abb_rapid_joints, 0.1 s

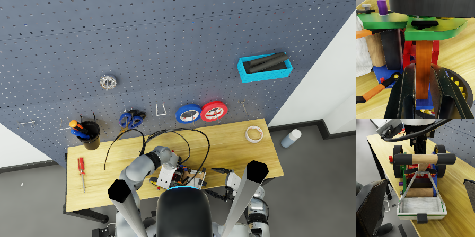R joints -1 -29 -4 12 21 -16 73, 207 -125 152, 37 90 -21, 92 -38 -1, 81. L joints -83 20 -95 41 49 -52 -36, 273 29 76, 4 -1 -100, 38 92 0, 13. Camera 6 17 1128, 43 -3 -90, -4 -100 1
T_ROB_R: MoveAbsJ [-1.1,-28.9,-4.3,11.8,20.6,-16.1,72.7], vmax, fine, tool0;
T_ROB_R: g_MoveTo 81.1;
T_ROB_L: MoveAbsJ [-83.3,20.1,-94.9,40.6,48.8,-52.1,-36.3], vmax, fine, tool0;
T_ROB_L: g_MoveTo 12.8;

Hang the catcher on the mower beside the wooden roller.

T_ROB_R: MoveAbsJ [-0.7,-29.4,-5.1,8.9,23.2,-14.2,73.0], vmax, fine, tool0;
T_ROB_R: g_MoveTo 81.8;
T_ROB_L: MoveAbsJ [-83.4,19.8,-95.0,41.4,49.3,-52.0,-35.6], vmax, fine, tool0;
T_ROB_L: g_MoveTo 0.0;
